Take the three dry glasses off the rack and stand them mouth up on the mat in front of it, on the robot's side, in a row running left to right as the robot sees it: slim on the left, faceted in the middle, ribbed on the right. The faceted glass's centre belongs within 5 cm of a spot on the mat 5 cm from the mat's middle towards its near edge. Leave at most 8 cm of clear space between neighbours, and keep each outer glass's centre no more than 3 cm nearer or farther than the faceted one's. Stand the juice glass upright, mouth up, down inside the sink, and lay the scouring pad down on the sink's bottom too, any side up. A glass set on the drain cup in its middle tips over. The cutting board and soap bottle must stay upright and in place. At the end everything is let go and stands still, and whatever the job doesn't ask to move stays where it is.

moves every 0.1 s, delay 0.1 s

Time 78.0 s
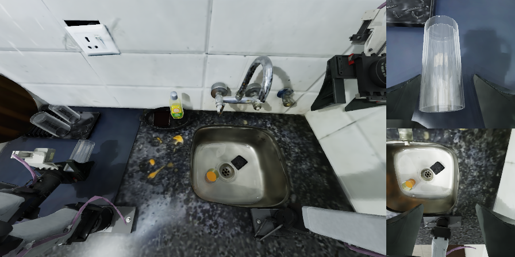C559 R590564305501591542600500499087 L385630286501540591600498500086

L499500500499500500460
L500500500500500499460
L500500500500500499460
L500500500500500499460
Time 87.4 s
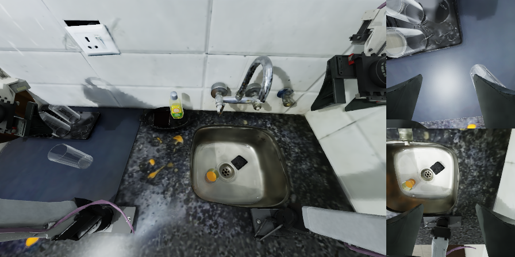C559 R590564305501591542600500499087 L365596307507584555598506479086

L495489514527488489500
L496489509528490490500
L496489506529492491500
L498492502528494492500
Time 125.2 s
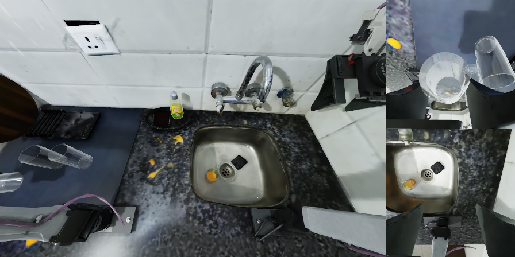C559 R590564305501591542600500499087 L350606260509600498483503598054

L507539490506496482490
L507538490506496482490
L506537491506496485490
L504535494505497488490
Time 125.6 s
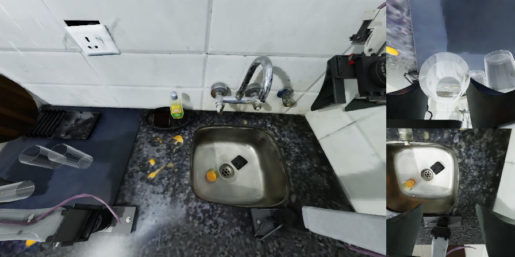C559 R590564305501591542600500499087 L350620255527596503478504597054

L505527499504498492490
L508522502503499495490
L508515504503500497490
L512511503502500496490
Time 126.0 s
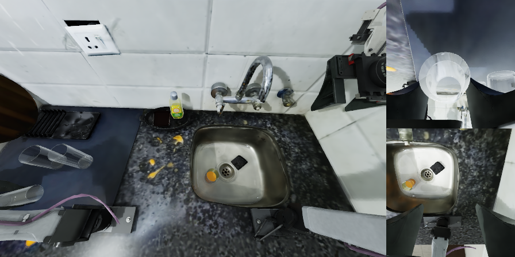C559 R590564305501591542600500499087 L348630253532595505476502597054

L512507503502499495534
L512504503501499495534
L512501503501499496528
L512501502501499496500
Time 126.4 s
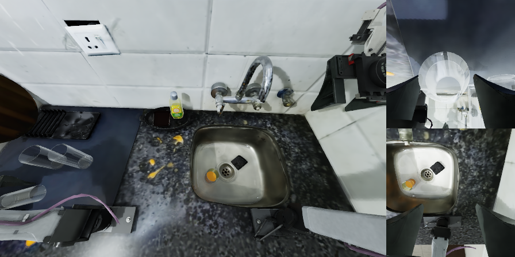C559 R590564305501591542600500499087 L348632253532595506476502597086

L512501502501499496500
L512501502501499496500
L509500502501500497500
L502490501500500502500
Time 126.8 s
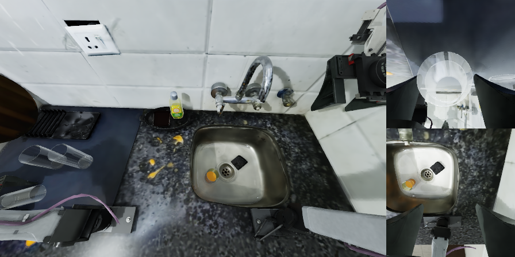C559 R590564305501591542600500499087 L350633254534594507476502597086

L497480501498500506500
L495475501496500514500
L493470501494500521500
L493475500493500526500
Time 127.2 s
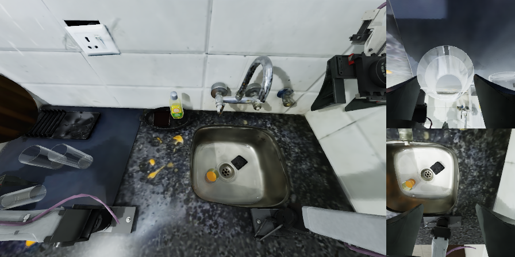C559 R590564305501591542600500499087 L350631254530595507475501597086

L495483500491500526500
L500490499490499524500
L502493498490499523500
L501492497490498524500
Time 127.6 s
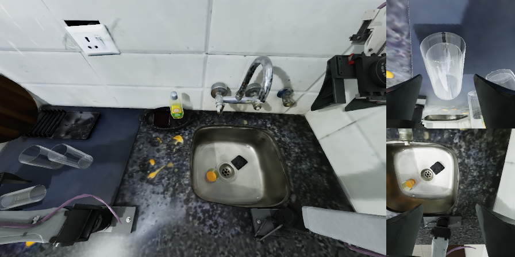C559 R590564305501591542600500499087 L349628254505600503476498597086

L499491496490498524500
L499491496489497524500
L499491496489497525500
L499492495489497525500
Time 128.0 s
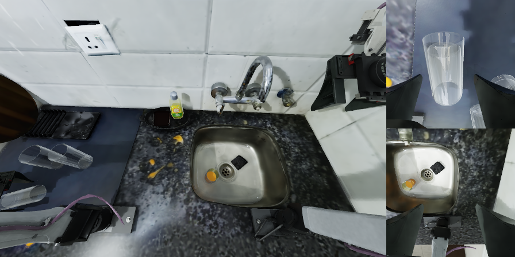C559 R590564305501591542600500499087 L349629254476597496477498597086

L499491494490497525500
L499492493490496525500
L499493494490496525500
L499495494490496525500
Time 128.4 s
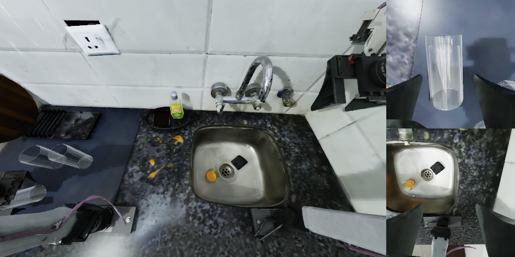C559 R590564305501591542600500499087 L349629254451586490477498597086

L500496493490496525500
L501498491490495522500
L501499491491495520500
L500498492492495516500
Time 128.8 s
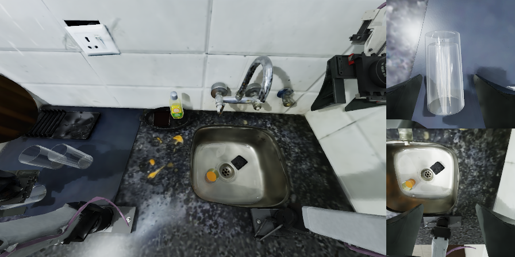C559 R590564305501591542600500499087 L348631254430570485478498598086

L500498492493496515500
L499497493493496515500
L500498494494497511500
L502498494494497506500
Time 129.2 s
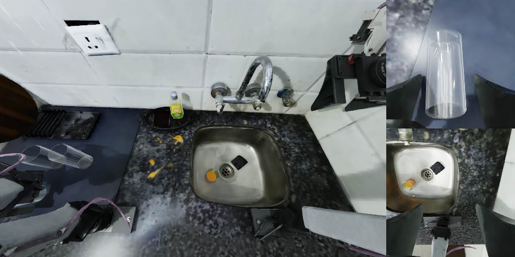C559 R590564305501591542600500499087 L348632254420557482476497597086

L501498494495498503500
L500497496496498502500
L500497497496499502500
L500497498497499502500
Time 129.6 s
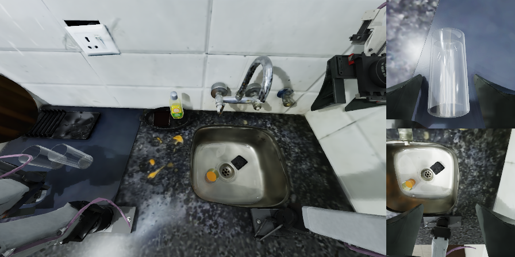C559 R590564305501591542600500499087 L348632253419555480475499597086

L500498499497499501500
hold
hold
hold
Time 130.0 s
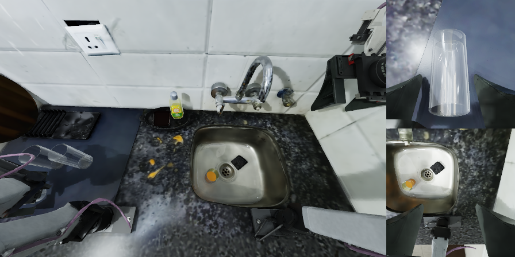C559 R590564305501591542600500499087 L348632252419553477474501597086

hold
hold
hold
L499499501501500500460
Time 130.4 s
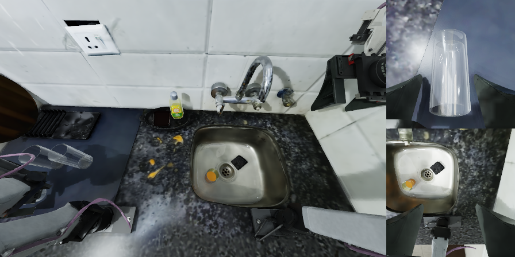C559 R590564305501591542600500499087 L348632252419553477474502597086

L499499501501500500460
L499489501501500500460
L499479499500500500460
L494467498502498499460
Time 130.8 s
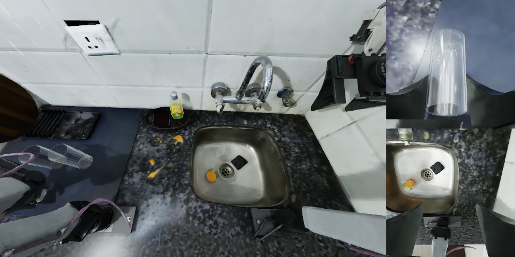C559 R590564305501591542600500499087 L349632252420555477474503597054

L487457499504496499460
L475452501508492498490
L467452500512488497490
L467461505514485495490
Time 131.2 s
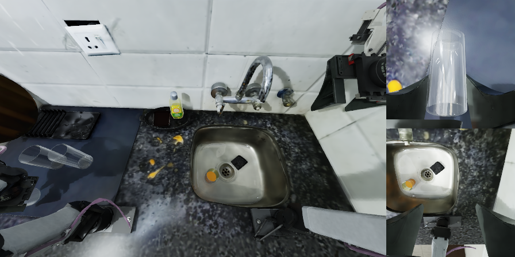C559 R590564305501591542600500499087 L350625250429565472472511596054

L472473509515484491490
L477482515516483490490
L477483517517482491490
L477484520517481492490
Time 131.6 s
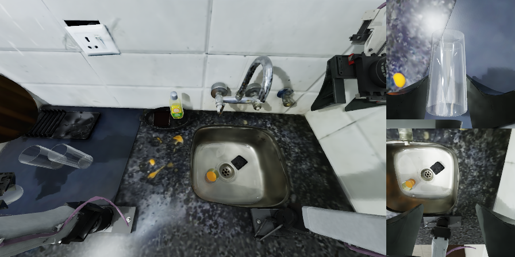C559 R590564305501591542600500499087 L345619252448579468461512591054

L477485520517480492490
L478487521518480493490
L479489521518479492490
L481490522519479492490
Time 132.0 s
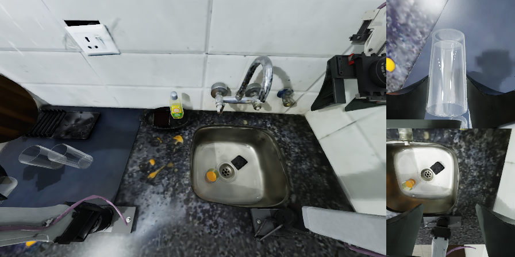C559 R590564305501591542600500499087 L342617257468590469448510585054

L481491524519479492490
L482491525519480491490
L483492525520480491490
L484493525521479491490
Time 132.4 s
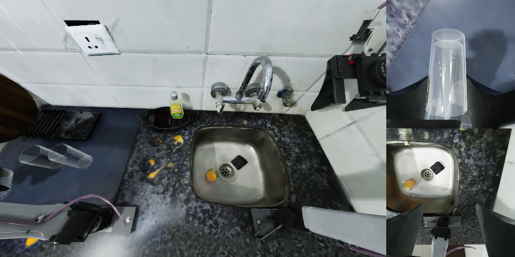C559 R590564305501591542600500499087 L339616263484596476437509577054

L486492525521479491490
L486492526522479491490
L485492527522480491490
L486492528523480490490
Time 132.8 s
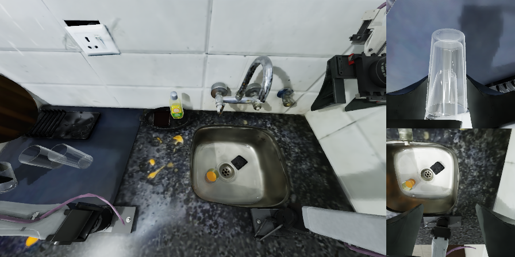C559 R590564305501591542600500499087 L336616271502600493424506565054

L487491528523480490490
L487490528524480491490
L487489529525480491490
L488488530525479491490
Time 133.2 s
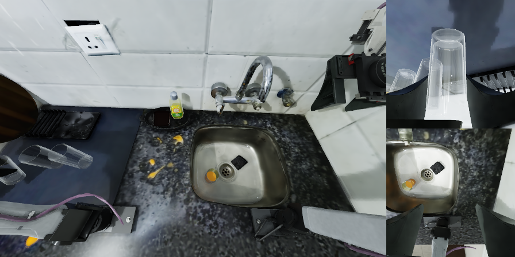C559 R590564305501591542600500499087 L334617277513599511416505553054

L488488530526479491490
L488491531526480493490
L490494530525481493490
L497497524521484491490
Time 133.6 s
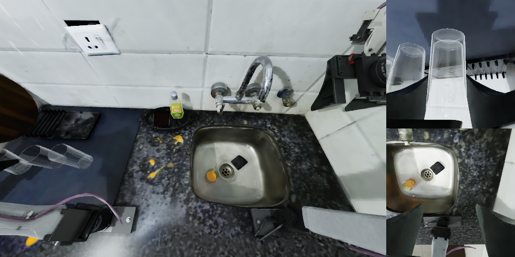C559 R590564305501591542600500499087 L331617286515593532408501540054

L499498516516488491490
L498499511512491494490
L498502507509493495490
L499504505508494495490
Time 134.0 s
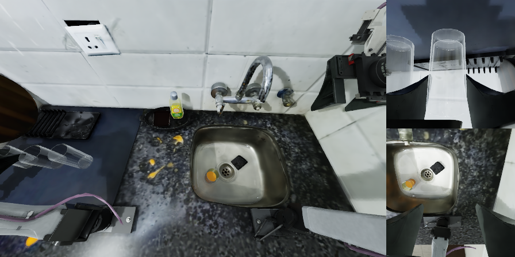C559 R590564305501591542600500499087 L330618290516589543406501533054

L499503504507495496490
L499503503507495496490
L499504503506495496490
L499505503506496496490
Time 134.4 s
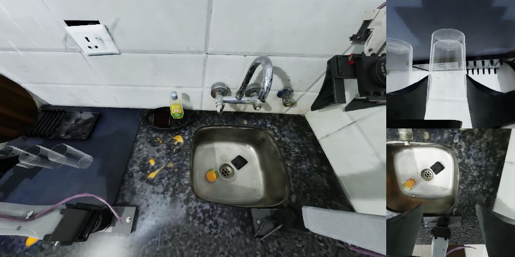C559 R590564305501591542600500499087 L330620290516588545405501531054

L499504503505496497490
L500504503504496497490
L500504503504497497490
L500504502503497497490
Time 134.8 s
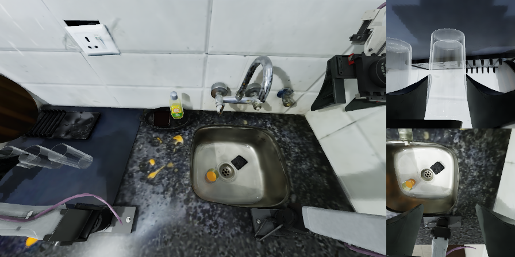C559 R590564305501591542600500499087 L330620290516587547405501530054

L500504502503497497490
L500504502503497497490
L500504502502498498490
L499504501
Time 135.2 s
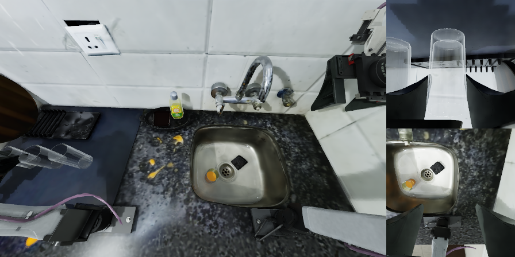C559 R590564305501591542600500499087 L330620290516586549404502528054

L499504501
L499504501
L499504501
L500504501
L500504501
L500504501
L500504502
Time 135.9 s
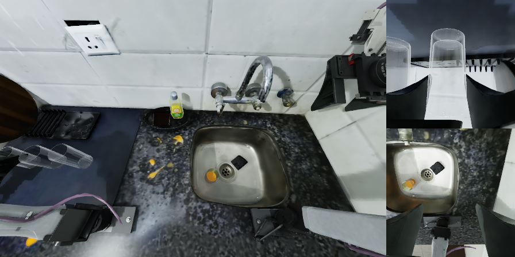C559 R590564305501591542600500499087 L330620290516585549404502527054

L500504502
L500504502500499499534
L500504502500499499534
L500495497500500498528
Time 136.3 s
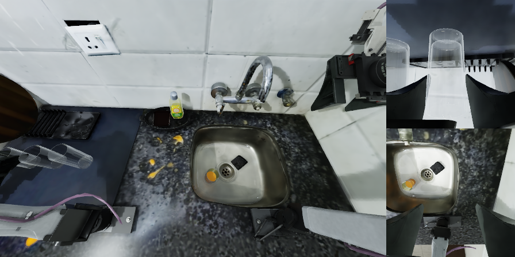C559 R590564305501591542600500499087 L330621290515585550404502527058

L501484492
L497467491499500501500
L491452493499501505500
L492442495497501507500
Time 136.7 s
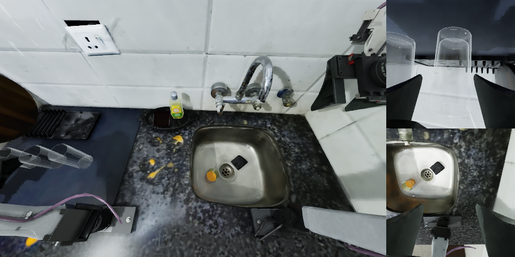C559 R590564305501591542600500499087 L332619290521585548404509526086

L495437497496500509500
L505444493494498510500
L514447488494495510500
L523449484493493509500
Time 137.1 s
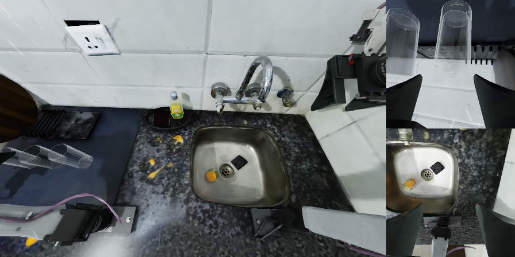C559 R590564305501591542600500499087 L331607289519587545403508525086

L531457483493493507500
L523471486494494504500
L521476487494495503500
L520479487494495503500
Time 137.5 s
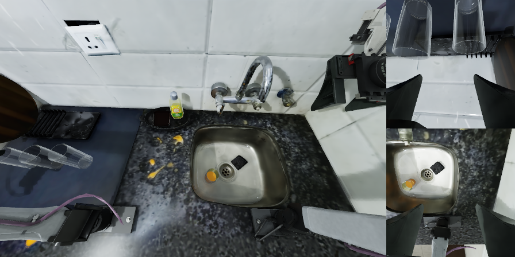C559 R590564305501591542600500499087 L338597285512590542402504519086

L522478486494495503500
L518476488496496504500
L515478490496497504500
L514481491497497503500
